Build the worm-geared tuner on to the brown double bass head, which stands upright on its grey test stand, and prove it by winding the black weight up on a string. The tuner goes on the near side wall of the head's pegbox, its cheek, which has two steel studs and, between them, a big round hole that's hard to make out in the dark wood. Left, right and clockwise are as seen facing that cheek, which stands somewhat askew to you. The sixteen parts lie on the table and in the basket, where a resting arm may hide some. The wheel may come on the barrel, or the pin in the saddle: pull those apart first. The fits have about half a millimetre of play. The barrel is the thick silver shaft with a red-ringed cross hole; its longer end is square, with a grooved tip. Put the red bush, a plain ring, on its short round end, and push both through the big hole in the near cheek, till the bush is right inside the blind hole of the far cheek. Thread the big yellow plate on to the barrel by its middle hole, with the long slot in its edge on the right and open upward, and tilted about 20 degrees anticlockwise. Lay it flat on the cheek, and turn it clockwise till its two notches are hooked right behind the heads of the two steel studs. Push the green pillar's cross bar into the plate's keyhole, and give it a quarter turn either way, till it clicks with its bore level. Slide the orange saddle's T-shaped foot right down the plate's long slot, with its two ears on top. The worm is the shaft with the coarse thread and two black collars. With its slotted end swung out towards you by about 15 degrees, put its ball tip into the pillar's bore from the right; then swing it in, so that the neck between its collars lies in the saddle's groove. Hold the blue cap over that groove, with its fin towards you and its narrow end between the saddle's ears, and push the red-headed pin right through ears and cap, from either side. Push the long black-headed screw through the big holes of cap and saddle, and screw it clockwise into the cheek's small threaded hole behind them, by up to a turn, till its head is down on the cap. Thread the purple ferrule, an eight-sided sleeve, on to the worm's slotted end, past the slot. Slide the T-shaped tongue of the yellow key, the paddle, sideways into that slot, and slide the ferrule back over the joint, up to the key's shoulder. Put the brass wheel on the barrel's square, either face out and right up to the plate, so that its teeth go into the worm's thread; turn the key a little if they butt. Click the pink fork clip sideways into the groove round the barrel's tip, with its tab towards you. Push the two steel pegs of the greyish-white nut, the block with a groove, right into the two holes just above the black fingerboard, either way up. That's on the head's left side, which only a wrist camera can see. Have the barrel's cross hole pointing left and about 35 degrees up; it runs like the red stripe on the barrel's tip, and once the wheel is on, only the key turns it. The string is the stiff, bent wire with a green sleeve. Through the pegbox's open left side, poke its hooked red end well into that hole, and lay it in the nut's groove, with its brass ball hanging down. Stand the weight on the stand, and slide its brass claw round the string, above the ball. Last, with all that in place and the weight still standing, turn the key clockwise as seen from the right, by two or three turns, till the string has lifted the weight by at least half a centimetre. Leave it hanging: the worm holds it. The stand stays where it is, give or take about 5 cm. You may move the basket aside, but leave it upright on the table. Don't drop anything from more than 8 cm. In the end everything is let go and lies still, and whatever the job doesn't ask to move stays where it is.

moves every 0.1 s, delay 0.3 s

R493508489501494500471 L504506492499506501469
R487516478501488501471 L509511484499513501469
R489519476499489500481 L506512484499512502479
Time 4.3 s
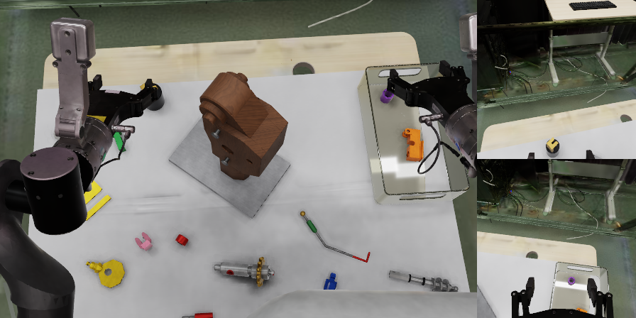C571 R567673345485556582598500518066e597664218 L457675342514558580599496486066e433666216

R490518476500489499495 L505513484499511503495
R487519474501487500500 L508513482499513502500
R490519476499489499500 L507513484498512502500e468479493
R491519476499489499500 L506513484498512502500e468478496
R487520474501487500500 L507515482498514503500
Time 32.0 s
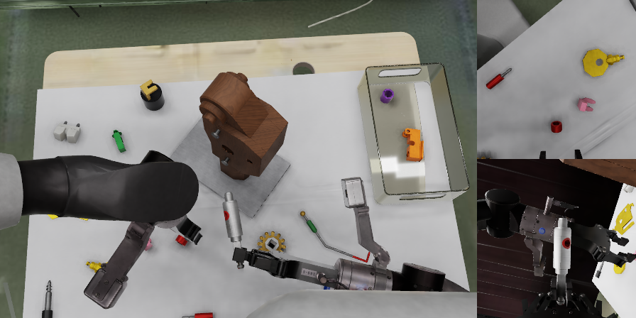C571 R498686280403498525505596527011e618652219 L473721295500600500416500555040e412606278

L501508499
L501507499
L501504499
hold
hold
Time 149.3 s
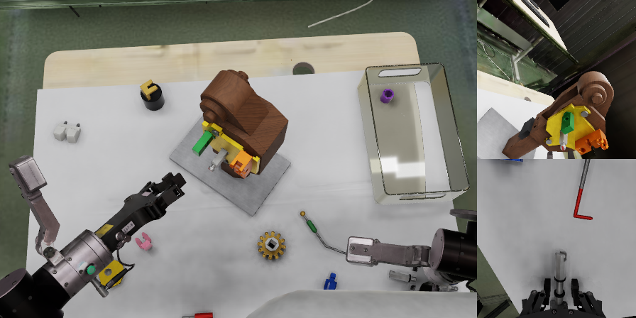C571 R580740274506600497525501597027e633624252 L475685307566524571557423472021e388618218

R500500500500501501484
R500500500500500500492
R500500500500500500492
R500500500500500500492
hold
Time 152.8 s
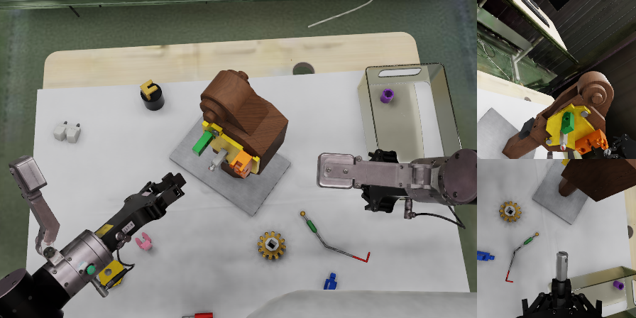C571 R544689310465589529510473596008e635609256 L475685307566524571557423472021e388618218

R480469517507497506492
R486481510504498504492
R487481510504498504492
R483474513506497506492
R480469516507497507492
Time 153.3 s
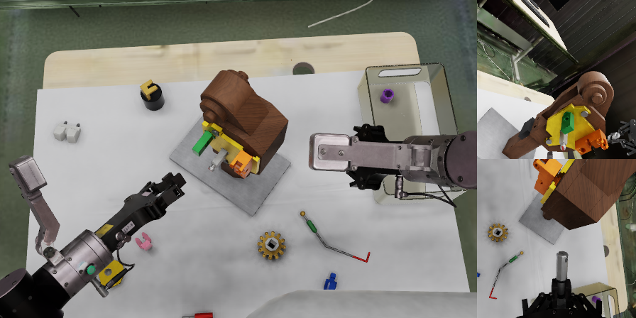C571 R537679315457584533508467594008e634608258 L475685307566524571557423472021e388618218

R488481509504498504492
R488480509505498504492
R484474511506497505492
R480468513507496506492
R487480509505498504492
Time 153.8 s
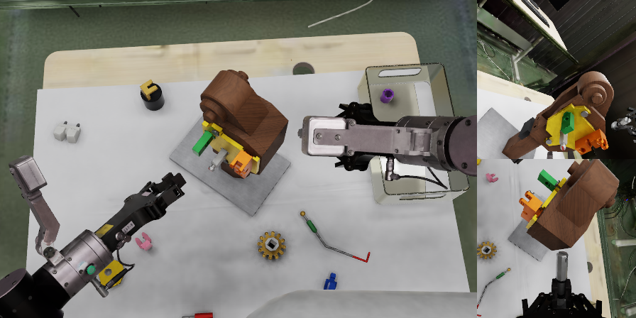C571 R529667320448577538507460591008e634607260 L475685307566524571557423472021e388618218

R488480508505498504492
R483473508506496505492
R479467510508495506492
R487480507505497504492e497505503
R487480506505497504492e497506503
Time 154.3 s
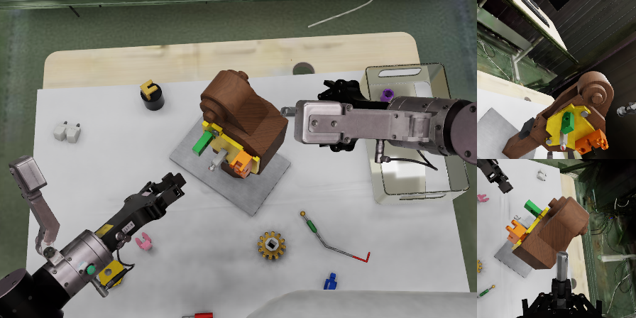C571 R522657324440569541506453588008e632607262 L475685307566524571557423472021e388618218

R482475505506495506492
R478469506508494506492
R488481504505497503492
R486480502506496504492
R480474501509493505492
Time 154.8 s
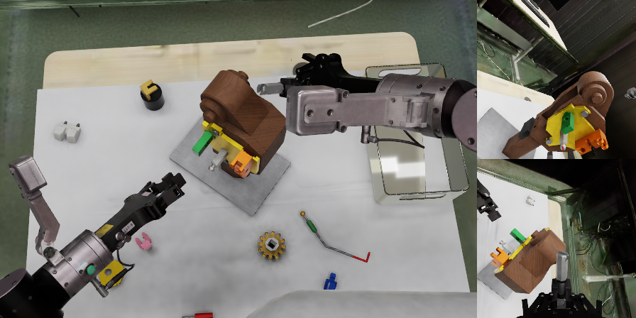C571 R513644327431558543504444583008e631607264 L475685307566524571557423472021e388618218

R478471501510493505492
R477473498510492505492
R474473495511490505492
R481481496508493503492
R480484492509491503492
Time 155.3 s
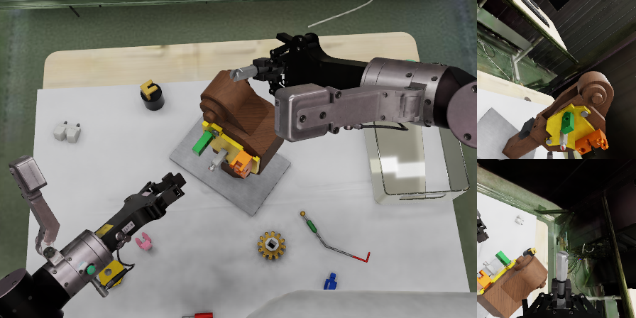C571 R502632326421545541498432573008e628607268 L475685307566524571557423472021e388618218

R475483487512488503492
R474490482512487501492
R475495479512486500492
R478502477511485499492e491508508
R480508476511486498492e491509508
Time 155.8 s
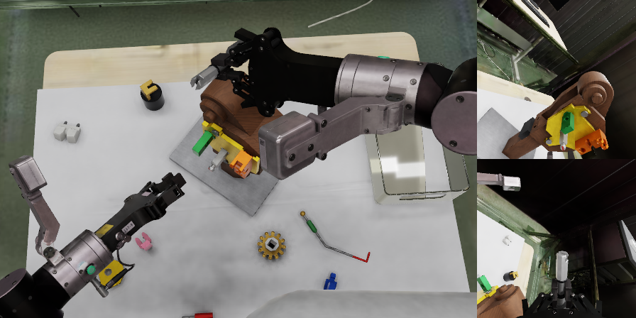C571 R490624319412535532488418556008e624608273 L475685307566524571557423472021e388618218

R483514476510486497492
R485519474510486496492
R489525477510487495492
R491528477509486494492
R495519486505492496492
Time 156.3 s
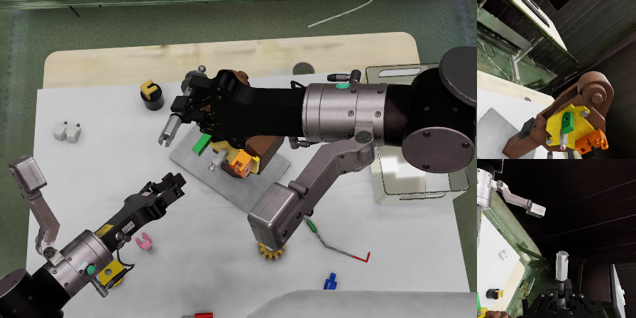C571 R481631307407535515471410532008e620610277 L475685307566524571557423472021e388618218

R498520488504493496492
R499527485507490494492
R500524487505492495492
R502524489504492494492
R504530488506491493492
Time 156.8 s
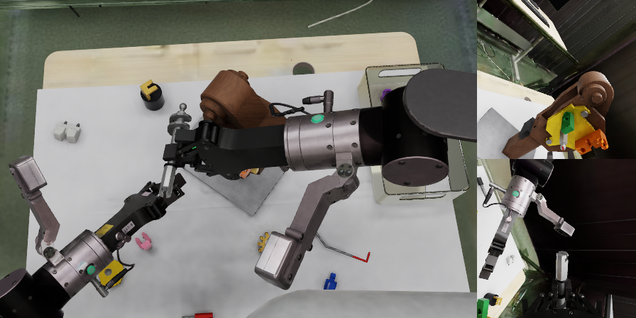C571 R480642299409542504459410515008e618612278 L475685307566524571557423472021e388618218

R504527490505493494492e497507501
R506527491504493493492e497507500
R508531492505492492492
R508530493505492493492
R511531494505493493492
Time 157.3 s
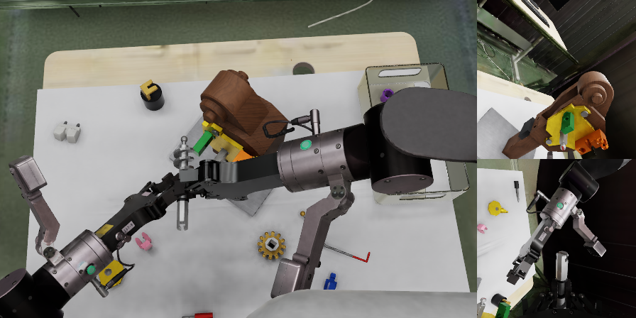C571 R483658294416554495446416498008e616613280 L475685307566524571557423472021e388618218

R514532496505493492492
R514532495504493491492
R515531497504494491492
R517530499504494491492
R519531500504494491492
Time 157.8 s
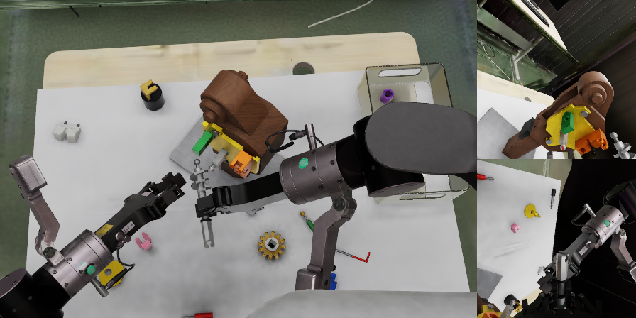C571 R489674291426566491436425483008e615614280 L475685307566524571557423472021e388618218

R510518500503496495492
R511518500502496494492
R517525501503495492492
R521530502504495490492e499506499
R512517501502497494492e499506499
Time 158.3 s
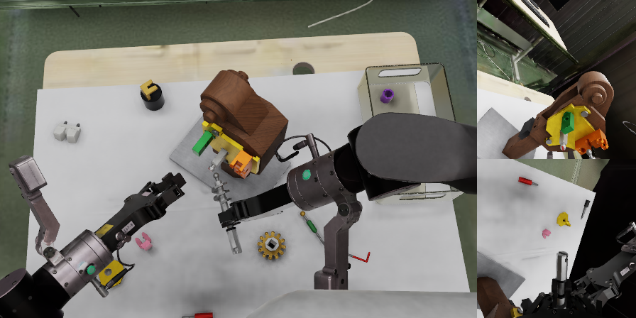C571 R496686291435575489429435473008e614615281 L475685307566524571557423472021e388618218

R501504499
R498499500
L508502488496500497510
L516504475492501493510
L517504474492502494507
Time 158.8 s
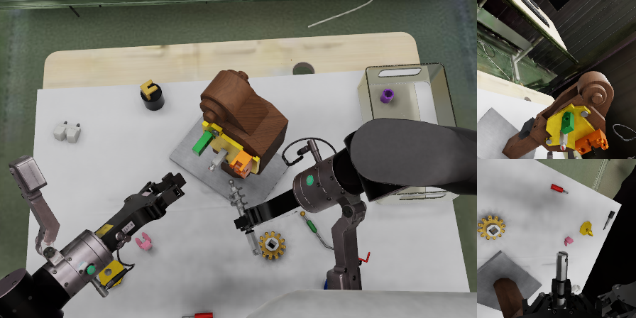C571 R502694292443581489425442467008e613616281 L475685307566524571557423472021e388618217

L517505474491502494500
L519505471490502492500
L516504474492502493500
L516504475492501494500
L517504475491501494500
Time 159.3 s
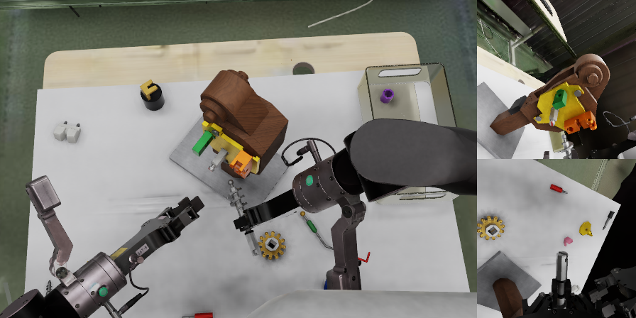C571 R502694292442581489425442467008e613616281 L484687294572526565546413484030e388618216

L516503476492502494500
L510502486495501496500
L511503492496500497500
L513503494497500497500
L512502494497501497500
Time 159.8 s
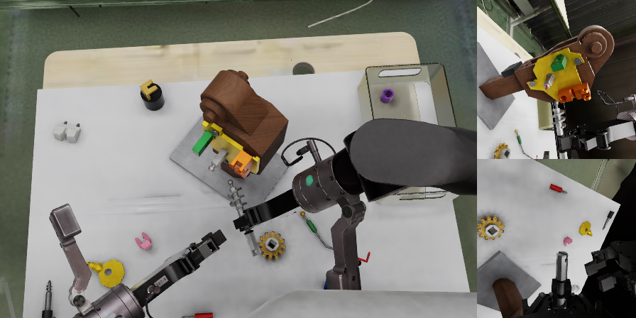C571 R502693292442581489425442467008e613616281 L491689284575527561538408493030e389620214

L509502496497501498500
L507503498
L507502498499500498500
L507502497498500498500
L506502497
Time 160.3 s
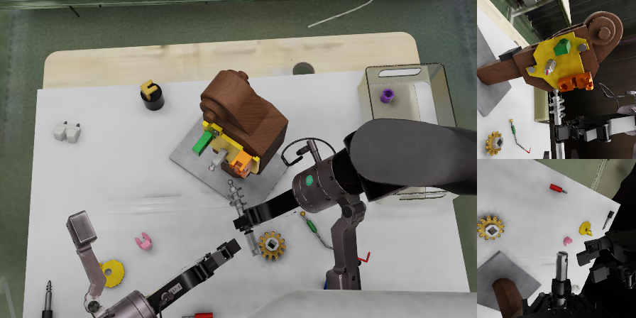C571 R502693292442581489425442467008e613616281 L496690282577526559534406498030e391624213

L505502498499500499500
L504500499
L501500500
hold
hold
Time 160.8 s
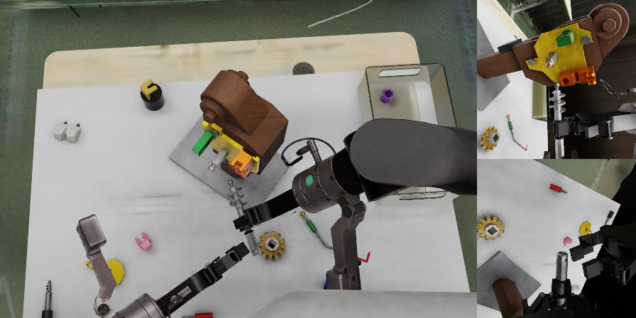C571 R502693292442581489425442467008e613616281 L499691281577526558532405500030e392626212

L505502502499501500500
L509504503
L506502503
L505502503
L506503504
L506502505
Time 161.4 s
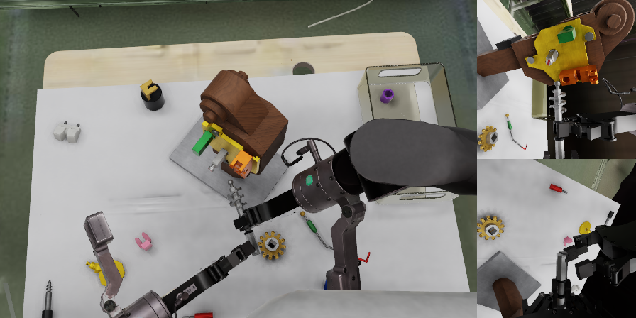C571 R502693292442581489425442467008e613616281 L501692282578526557532405500030e393629212

L506502505
L506503505
L506502504
L504502503
L502501501
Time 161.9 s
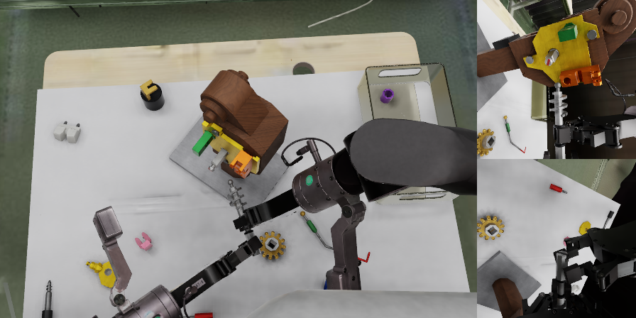C571 R502693292442581489425442467008e613616281 L504693284578526557532405500030e395632212

hold
L500501500500500501470
L500501500500500501470
L500499500500500500482
L499500500500500500488
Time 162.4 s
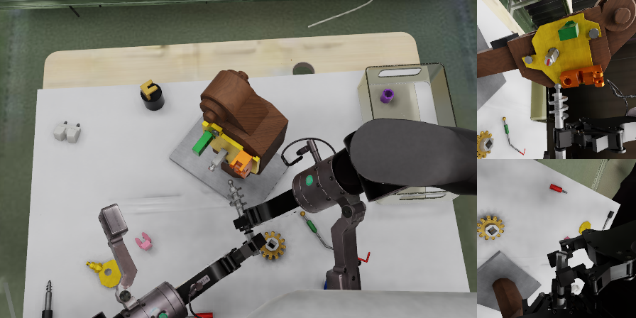C571 R501693292442581489425442467009e613616281 L505694284578527557532405500016e396634212

L500500500500500500488
L500500500500500500488
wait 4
R500500501500500500514
R500500501500500500510
R500500500500500500507
R500500500
hold
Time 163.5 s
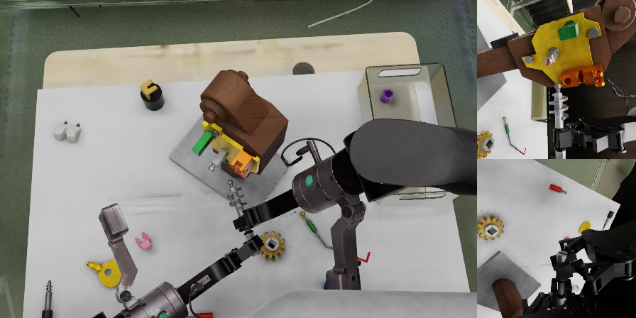C571 R501693292442581489425442467017e613616281 L505693284578527557532405500013e396634212

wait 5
R507492501
R514484502
R524485506501506496500
R531490508501512492500
R532496507501513490500
R531500507501513490500
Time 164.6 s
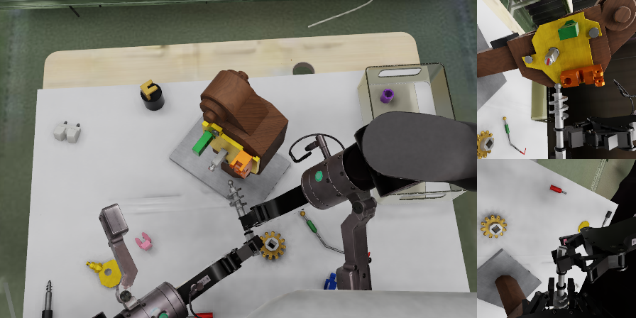C571 R509689293445583492421445472017e618613278 L505693284578527557532405500013e396634211

R530503505500514490500 L499496504502497494490
R531503505500514490500 L497493508505495487490
R530503505500513490500 L497494508505495485490
R530503505500513490500 L497495508505495485490
R518502502500508494500 L497494509505494484490
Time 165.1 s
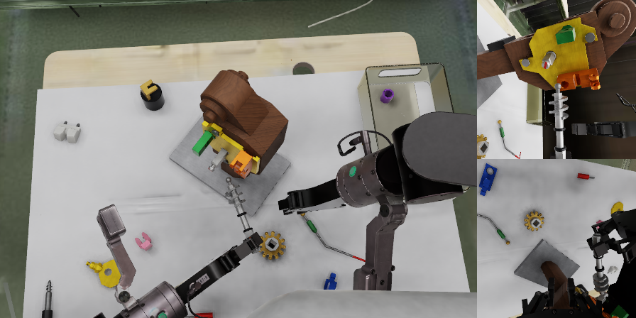C571 R523689297459591504409460491017e623609274 L505691286578517561523403497013e397636211

R505501499e502504497 L497495508505494484490
R501501498 L497495508505495485490
R500501498 L497494509505495485490
L497493510506494485490
L498493509506494484490
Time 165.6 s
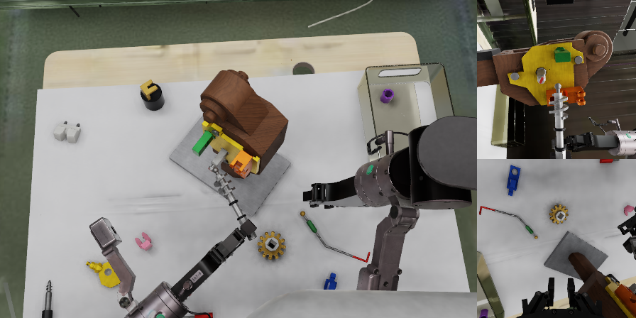C571 R530690299468594509405468502017e625608271 L503687290572488568495401488013e405646208

L498493509505494484490
L498493510505495484490
L503496508504496489490
L506498507502497494490e521513497
L507498505502499496490e517509496
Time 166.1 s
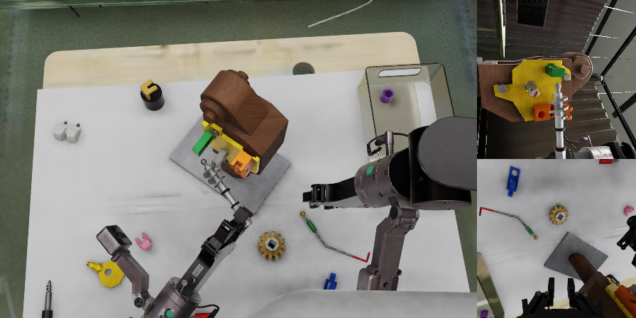C571 R530690299468594509405468502017e626608271 L501682295557460572468409474013e417656207

L505498504502498496490
L505498504501498496490
L506497504501499495490
L505498503501499496490
L503500501
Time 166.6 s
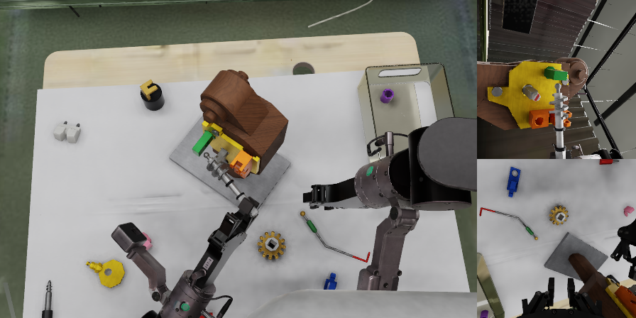C571 R530690299468594509405468502017e626608271 L503681298551454572462412470013e425661207

hold
hold
hold
hold
L501500503
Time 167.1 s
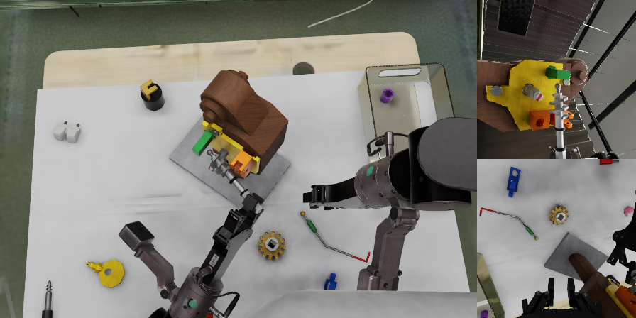C571 R530690299468594509405468502017e626608271 L504681298549451572460414469013e428663208

L501500505501501501490
L501500506
L501501507
L500501504
Le504501497
Le503501496
hold
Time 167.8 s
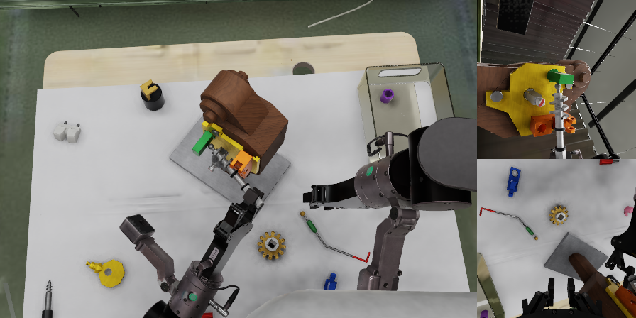C571 R530690299468594509405468502017e626608271 L505681301550451571460414469013e428663209

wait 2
L499501500
hold
L498501501
L498501501
L497500502
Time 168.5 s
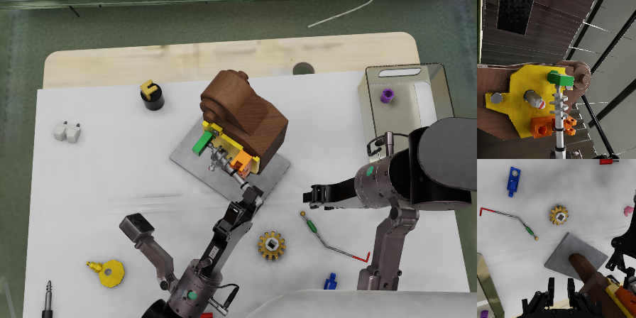C571 R530690299468594509405468502017e626608271 L504681301550451571460414469013e429663209

L497500502
L497500502e503501495
L497500502e504501494
L497500502
L498500502
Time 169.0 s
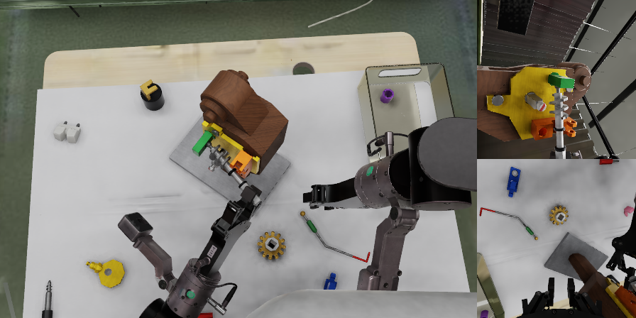C571 R530690299468594509405468502017e626608271 L504681302551451571460414469013e429663209

L499500501
L498500501
L498500501
L498500501
hold
Le503500497
Le503501497
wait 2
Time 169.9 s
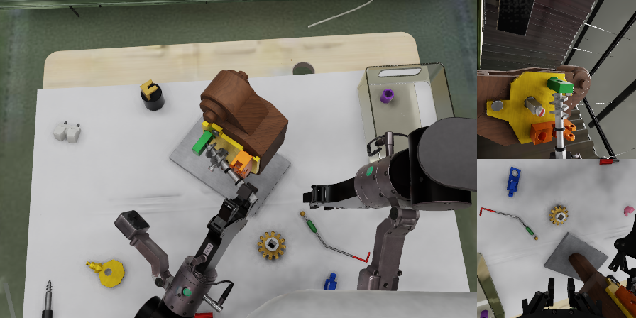C571 R530690299468594509405468502017e626608271 L502681303550451571460414469013e430663208

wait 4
L502500502500497500490
L503500503499495500490
L503499503499495499490
L503498503500495499490
L502499502
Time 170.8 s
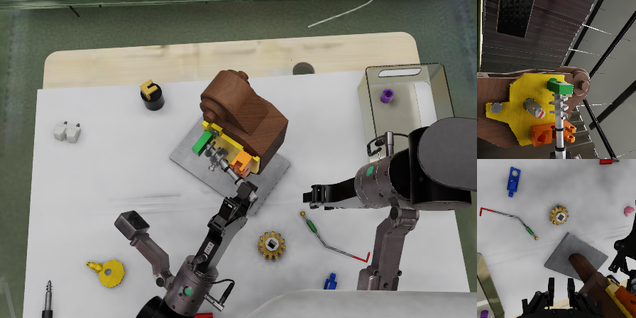C571 R530690299468594509405468502017e626608271 L503681303548452573461413468013e432664207

hold
hold
hold
hold
L500500501500499500490
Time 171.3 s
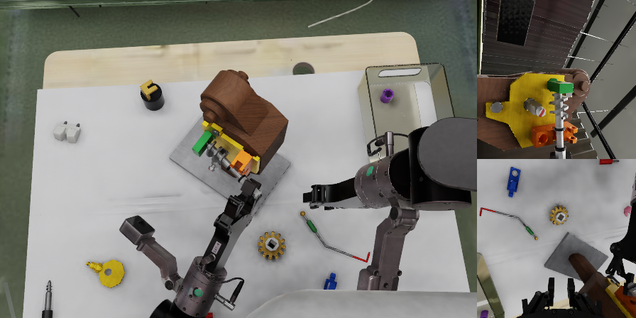C571 R530690299468594509405468502017e626608271 L504681304544451575462414466013e435665205

L501499502500497500490
L502499502500496500490
L502500502500497500490
L502500503500497500490
L502500503500496500490
L502500502500496500490
L502500502500497500490
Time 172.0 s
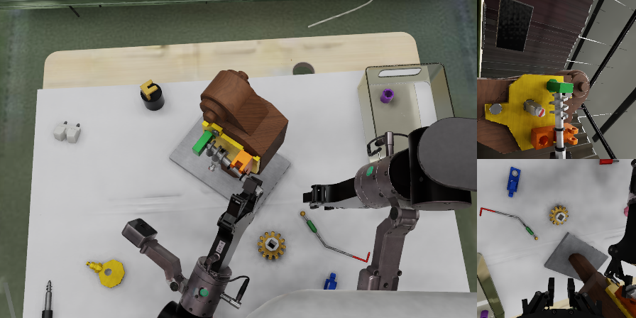C571 R530690299468594509405468502017e626608271 L504681305540451578464414464013e437665205

L502500503500497500490e512502494
L502500503500496500490e514502494
L502500503499495499490
L502500503500496500490
L502499503500497500490
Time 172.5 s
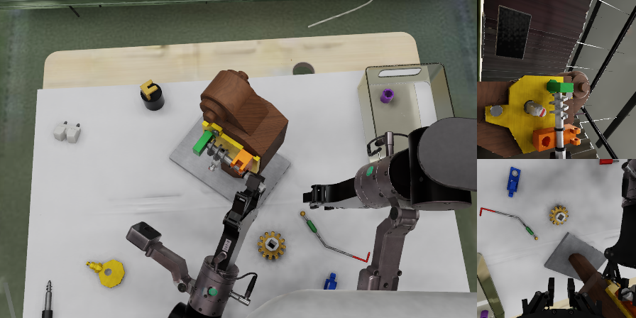C571 R530690299468594509405468502017e626608271 L505681306535451580467414462013e441666204

L501499503500497500490
L501499502500497500490
L501500502500497500490
hold
hold
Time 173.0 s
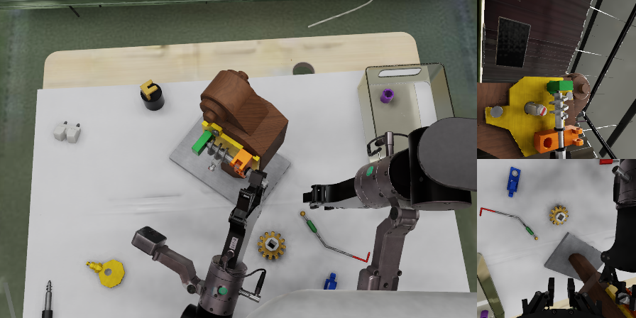C571 R530690299468594509405468502017e626608271 L506681308530452582470414460013e445667203

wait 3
L500500501
hold
hold
L500500501500500500514
L500500501500500500506
